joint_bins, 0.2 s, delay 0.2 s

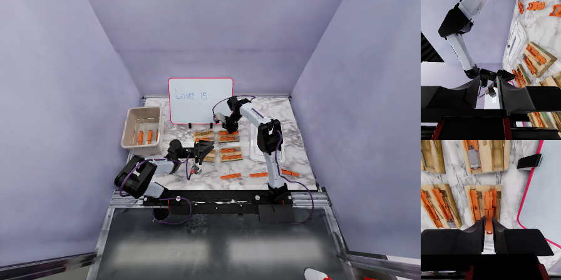R joints 24 132 115 -66 -23 -69, 411 -87 53, -7 40 -91, 100 6 -5, 18. L joints -29 81 18 64 61 89, 230 30 188, 1 -100 0, -1 0 -100, 44. Camera -169 40 957, 49 0 -87, -1 -100 0

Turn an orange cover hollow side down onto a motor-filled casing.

128 129 130 127 128 128 0 128 128 128 128 128 128 131
